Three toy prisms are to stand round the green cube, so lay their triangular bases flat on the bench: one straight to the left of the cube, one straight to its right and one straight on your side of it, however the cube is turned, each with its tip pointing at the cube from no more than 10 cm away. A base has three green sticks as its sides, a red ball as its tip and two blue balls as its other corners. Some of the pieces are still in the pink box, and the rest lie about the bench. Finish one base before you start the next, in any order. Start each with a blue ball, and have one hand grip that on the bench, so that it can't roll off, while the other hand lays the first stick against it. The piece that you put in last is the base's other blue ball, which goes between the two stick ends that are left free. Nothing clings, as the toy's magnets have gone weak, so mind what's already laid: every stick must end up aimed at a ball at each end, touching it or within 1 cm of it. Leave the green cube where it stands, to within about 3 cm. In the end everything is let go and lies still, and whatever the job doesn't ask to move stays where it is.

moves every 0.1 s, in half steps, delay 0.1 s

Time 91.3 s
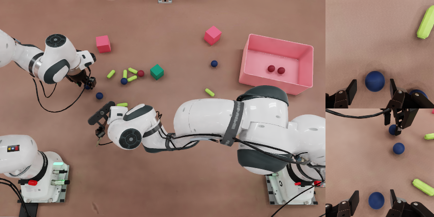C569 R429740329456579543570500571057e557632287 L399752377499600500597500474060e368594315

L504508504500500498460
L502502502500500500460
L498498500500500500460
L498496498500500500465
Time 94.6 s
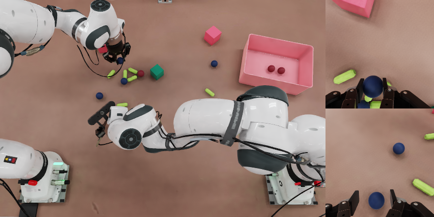C569 R429740329456579543570500571057e557632287 L443742407502600500587498549035e383606330

L514540510498494504490
L506536508
L506534506
L508530504
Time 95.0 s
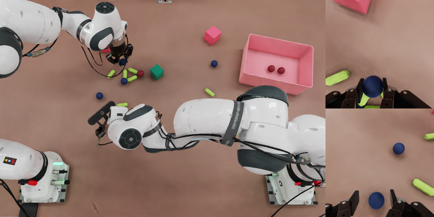C569 R429740329456579543570500571057e557632287 L445746407502600499585499552035e385609333

L508526504
L510526504
L510526504
L508526504
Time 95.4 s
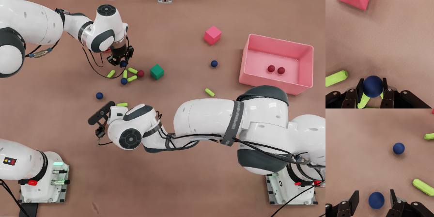C569 R429740329456579543570500571057e557632287 L445749407501600499585500552035e385611334

L508524504
L508522504
L506520504
L506516504
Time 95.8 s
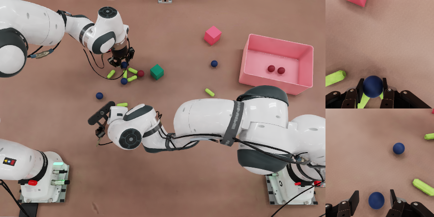C569 R429740329456579543570500571057e557632287 L446751406501600499585500552035e386611335

L504514506
L504512506
L504512506
L504510506
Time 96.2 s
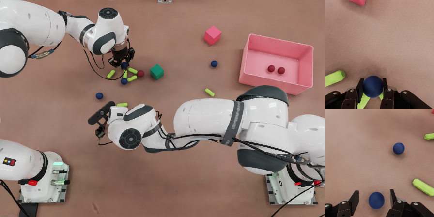C569 R429740329456579543570500571057e557632287 L446751406501600499585500552035e386612335

L504508504
L504504504
hold
hold
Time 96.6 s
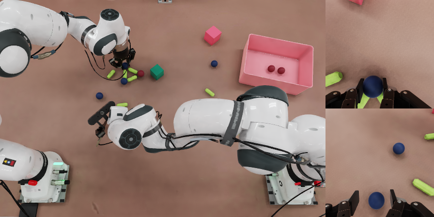C569 R429740329456579543570500571057e557632287 L446753406500600499585500552035e387613335

hold
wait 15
R500514500 L498502498
R498528500 L498506500
R498540502 L498508500
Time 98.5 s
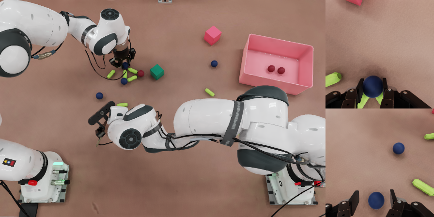C569 R430741329456579543570500571057e557632287 L447753407501600500585500552035e387613336

R496546500 L498512500
R490542500 L498512500
R484536500 L498512500
R480526500 L498510500
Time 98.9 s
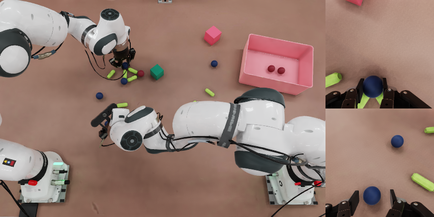C569 R432747329458580544570498571057e556634287 L446753407500600500585500552035e387613336

R480522500498502506500 L500508500
R480516500498502506500 L500508500500500500523
R480514498498502506500 L502506500500500500523
R480510498498502506500 L502502502500500500523
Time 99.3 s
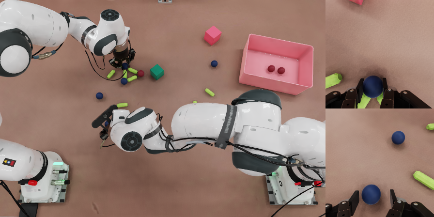C569 R432750329458580544570497571057e555637287 L446754407500600499585500552038e387613336

R482508498498502506500 L502502502500500500517
R482504500498502506500 L502502504
R484504500498502506500 L502500504
R484504500498502506500 L504482504
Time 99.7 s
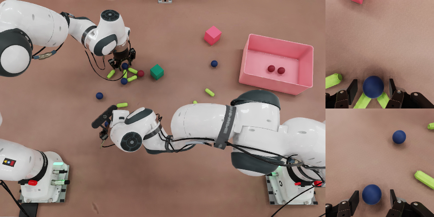C569 R431750329458580544570497572057e554638287 L446754406500600499585501552058e387614336

R484504500498502506500 L504464504
R486504500498502506460 L498436500500508500500
R488504500498500504460 L490410492498518502500
R492502500498500504460 L486414486496518502500
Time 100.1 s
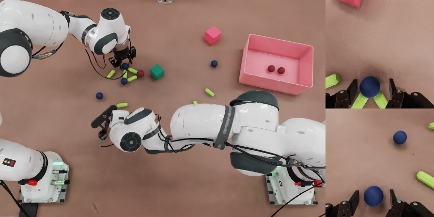C569 R430751329457579544571499571048e554638287 L447752408500600500586500551058e387613336

R496500500500500502460 L476420478494528502500
R500500502500500502465 L470436472490538502500
R502498502500498500465 L463456465486548502484
R502498500500498500465 L459470459486552502484
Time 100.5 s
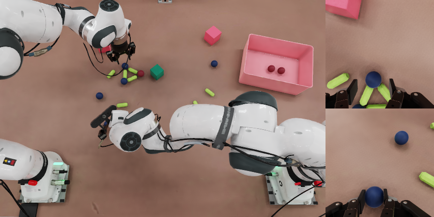C569 R429751329456579543571501571034e554640287 L445743408498600500592502539058e385609332

R504480500 L459478459486554502485
R504460500 L459480459486554502500
R522440512498508498490 L459478459486556502500
R542422521496518496490 L457476461486556502500
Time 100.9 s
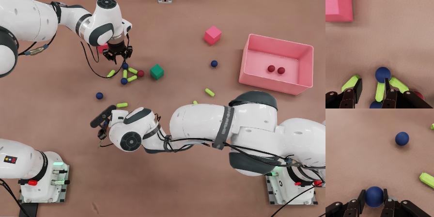C569 R428750329456579543571501571034e554639287 L441742406496600495599504514042e383608332

R548432521496518494490 L463476467490542502500
R574448525492528492490 L463476467490542502500
R594468527488538490490 L461476465490546502500
R611484532488546490490 L459474463488552500500
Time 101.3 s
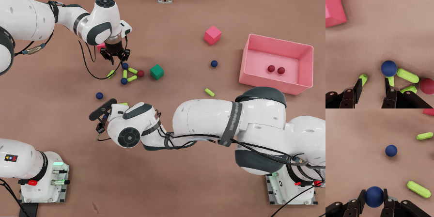C569 R431741334459578547577501564034e556633287 L438742404494599491600505492042e381607332

R617490536488548490490 L455474463486554500500
R619492540490550490490 L453474463486556500500
R621492540492550492490 L453478463486556500500
R619490536494550492490 L457484465486552500500
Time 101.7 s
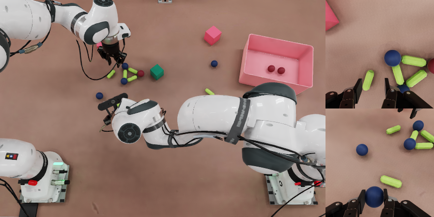C569 R443740342472581552589502545034e559627287 L434741401492599487594503466042e379607332

R619490534496552494490 L459490465488550500500
R618488530498552494490 L468504468490538500500
R616488530500552496490 L474516470492530498500
R612492526500548496490 L482510474492518498500
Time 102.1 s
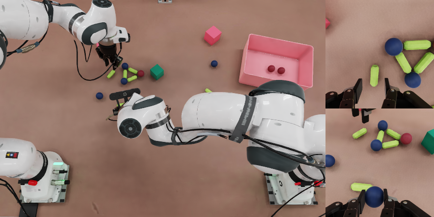C569 R457741351487581558598501521034e561624286 L430742399489598485585501447042e377607332

R606494522500544496490 L488506480494512498500
R596500517500538496490 L494500488496508498500
R586504511500534496490 L496498490498508498500
R570512501500526496490 L496498490496506498500
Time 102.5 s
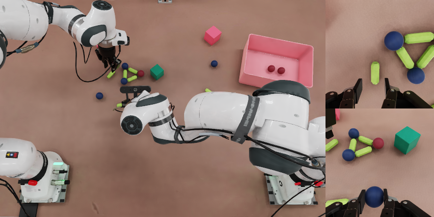C569 R468741357498579561600501501034e562622285 L428744397488598484583501444042e377607332

R558520495500520496490 L496498490496506498500
R546516489498514496490 L496498490496504498500
R534520487498510496490 L496496492
R528522488498508496490 L498496494
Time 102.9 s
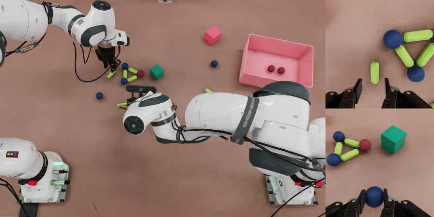C569 R473744359503578562600502493034e562622285 L428744397488598484581500442042e377607332

R522522488498506496490 L498496496
R520524488498504496490 L500498496
R518522488498504496490 L500498498
R514516490 L502498498
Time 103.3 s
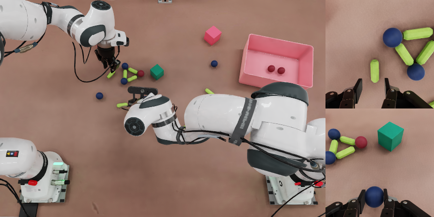C569 R475746358504578562600501491034e561623285 L428744396488598483581499442042e376607332

R512514492
R510514492
R508514492
R508514492
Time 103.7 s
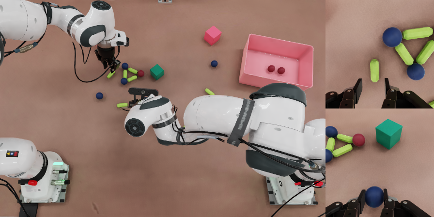C569 R476748358505578562600501491034e561624285 L428744396488598483581499441042e376607332

R506510492
R506506494
R504504494
R504502494
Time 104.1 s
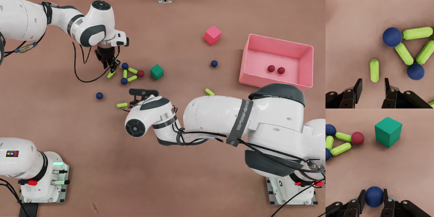C569 R476749358505578562600501491034e560625285 L428744396488598483581499441042e376607332

R504502494
R506504494
R506504494
R506502496
R504500498
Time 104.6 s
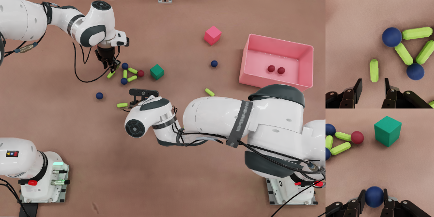C569 R476750357506578562599501490034e560625284 L428744396488598483581499441042e376607332

R504500500
R504498500
R504498500
R504498500
R504498498
hold
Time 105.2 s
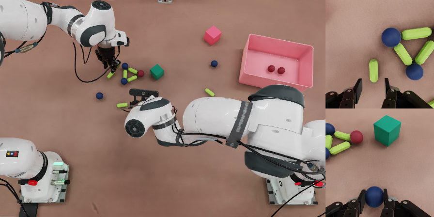C569 R476750357506579562599501490034e560625284 L428743396489598483581499442042e376607332

hold
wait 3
R502502498 L498512500
R502506498 L498526500
R502510498 L498538500
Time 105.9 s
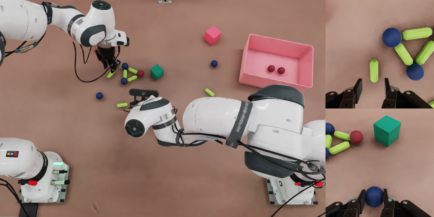C569 R476750357506578562600500490034e560625284 L428744396488598483581499442042e376607332

R500512498 L502548500
R498512498 L504552500
R496510498 L508554502
R496508498 L508550504
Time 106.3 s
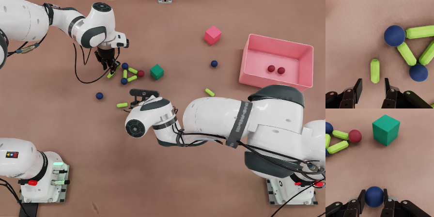C569 R477751357507579562599499490034e560625284 L427746395487597482582500442042e377608333

R496508498 L508546506
R496508498 L506540508504502498500
R496508500 L506538510506502498500
R494506500 L504532512506504498500
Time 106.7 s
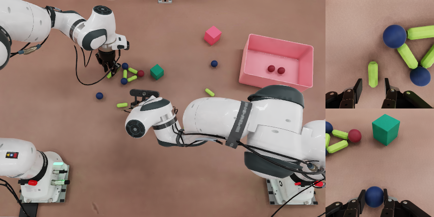C569 R477751357507579562599499490034e560625284 L427750395488597481582499443042e377609335

R494506500 L504530510506504498500
R494506500 L504526508504504500500
R494506500 L502526508504504500500
R494506500 L502526508
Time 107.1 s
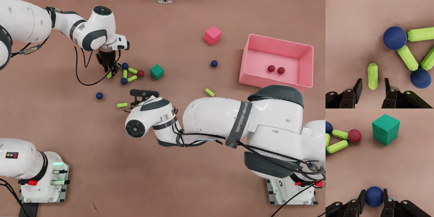C569 R477751357507579562599499490034e560625284 L428750395489598481582499443042e378610335

R494506500 L502526508
R494506500 L502524508504502500460
R494506500 L502518506502502498460
R494506500 L502508504502500498460
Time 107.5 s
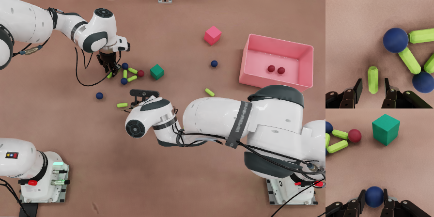C569 R477751357507579562599499490034e560625284 L428753396488598483581500442033e378611336

R494506500 L500500504502500500475
R494506500 L500496504500500500483
R494506500 L500498504500500500483
R496506500 L500498502500500500483
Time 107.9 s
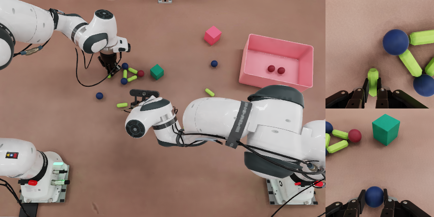C569 R477751357507579562600499490034e560625284 L428754396488598483581500441017e378611337

R496506500
R496506500
R496506500
R496506500
R496506500 L502480498
R496506500 L500462498
R496506500 L508434494
R496506500 L512410486
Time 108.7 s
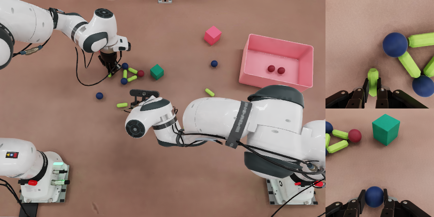C569 R477751357507579562600499490034e560625284 L429753397489598484581500441017e377611336

R496506500 L512404480
R496506500 L531408466498496502490
R496506500 L549422453496494500490
R496506500 L565434443496494500490
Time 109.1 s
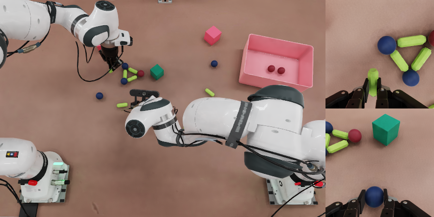C569 R477751357507579562600499490034e560625284 L433742397489598485581501441017e377607333

R496506500 L551452449494496500490
R496506500 L557468449494496502490
R496506500 L565478447494494502490
R496506500 L577484445496492500490
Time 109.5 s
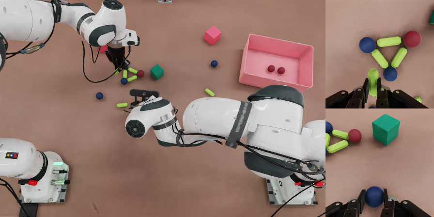C569 R477751357507579562600499490034e560625284 L442737392489598485581501442017e380605330

R496506500 L565486451494494500490
R496506500 L569494451494494500490
R496506500 L573498453492494500490
R496506500 L585504449492494498490
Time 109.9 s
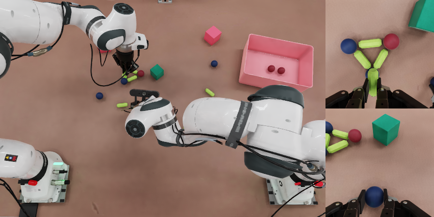C569 R477751357507579562600499490034e560625284 L452736387488598487582502443017e384606329

R496506500 L573506455492494498490
R496506500 L575508453492494498490
R496506500 L579510453492494500490
R496506500 L587510451492494500490
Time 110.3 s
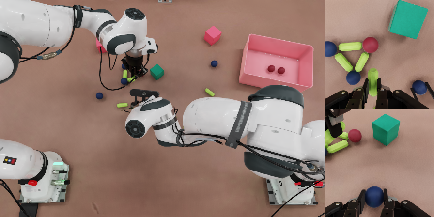C569 R477751357507579562600499490034e560625284 L462737382489598486583501445017e389608330

R496506500 L571508457492494500490
R496506500 L573514455492494500490
R496506500 L573518455492494500490
R496506500 L565518459492496502490
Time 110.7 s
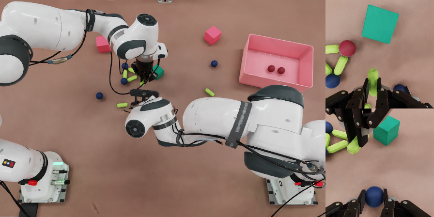C569 R477751357507579562600499490034e560625284 L473739376490598486585501447017e394611331

R496506500 L559528459494496502490
R496506500 L551534463494496502490
R496506500 L534530473496498502490
R496506500 L518534480
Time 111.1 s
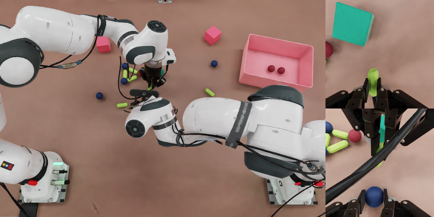C569 R477751357507579562600499490034e560625284 L482743371491598484585499448017e398615332

R496506500 L508534486
R496506500 L502528492
R496506500 L500526490
R496506500 L498522488
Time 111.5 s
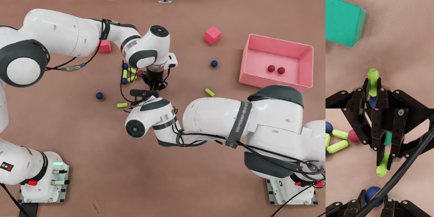C569 R477751357507579562600499490034e560625284 L483748369491598482586499448017e400617333

R496506500 L496518486
R496506500 L494516484
R496506500 L492516484
R496506500 L490514484
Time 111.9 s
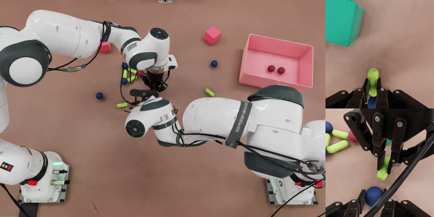C569 R477751357507579562600499490034e560625284 L483750367491598481586498449017e401618334

R496506500 L490514484
R496506500 L490512486
R496506500 L492510486
R496506500 L492508490
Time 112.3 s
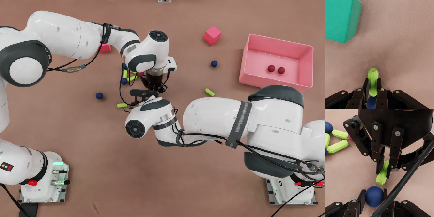C569 R477751357507579562600499490034e560625284 L483752366491598481586498449017e401618334

R496506500 L494506492
R496506500 L494504494
R496506500 L494504494
R496506500 L494502494
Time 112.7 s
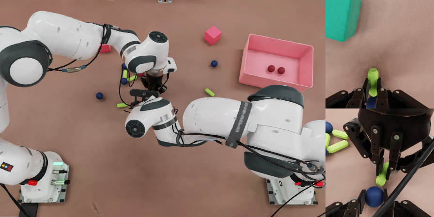C569 R477751357507579562600499490034e560625284 L482752366491598482586498449017e401618334

R496506500 L494498494
R496506500 L494494498
R496506500 L494492500
R496506500 L494490502
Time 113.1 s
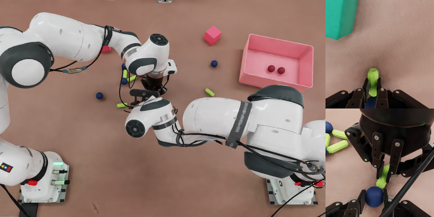C569 R477751357507579562600499490034e560625284 L482754365490598482586499448017e402618333

R496506500 L494492502
R496506500 L496492500
R496506500 L498496498
R496506500
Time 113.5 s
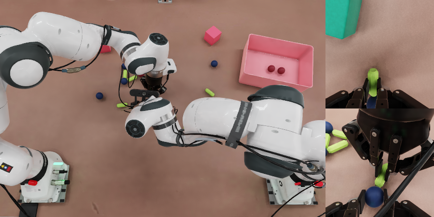C569 R477751357507579562600499490034e560625284 L482753365490598483586500448017e401618333

R496506500
R496506500
R496506500
R496506500
R496506500 L504502498
R496506500 L504502496
R496506500 L504502496
R496506500 L504502496
R496506500 L504504496
R496506500 L504506496
R496506500 L504510496
R496506500 L502512498
R496506500 L502512498
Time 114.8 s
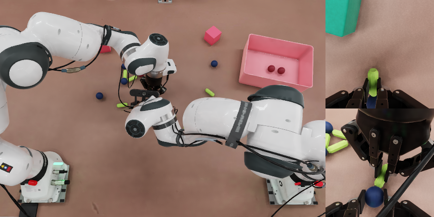C569 R477751357507579562600499490034e560625284 L482752365490598483585500448017e401617332

R496506500 L502512498
R496506500 L502510498
R496506500 L502510498
R496506500 L502510498498500500518
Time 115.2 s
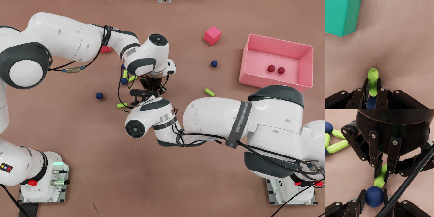C569 R477751357507579562600499490034e560625284 L481753365490598483586500448017e401617333

R496506500 L504510498498500500518
R496506500 L504508498498500500518
R496506500 L504506498498500500511
R496506500 L504502502
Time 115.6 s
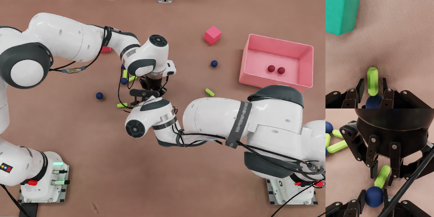C569 R477751357507579562600499490034e560625284 L481754364490598483585500448035e402618333

R496506500 L506496506
R496506500 L506494506
R496506500 L506496506
R496506500 L504498504
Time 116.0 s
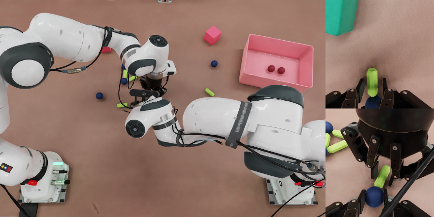C569 R477751357507579562600499490034e560625284 L482754364490598483586500448035e402618333

R496506500 L502498500
R496506500
R496504500
R496504500
R496502500498500502523
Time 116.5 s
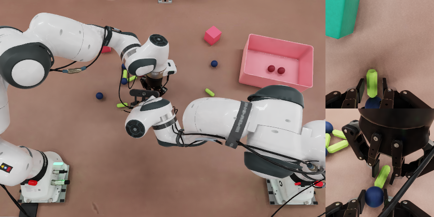C569 R477751357507579562600499490034e560625284 L482754365490598483586499448035e402618333

R496500500498500502523
R496498500498500502523
R498496500500500502518
R500490504500502500505
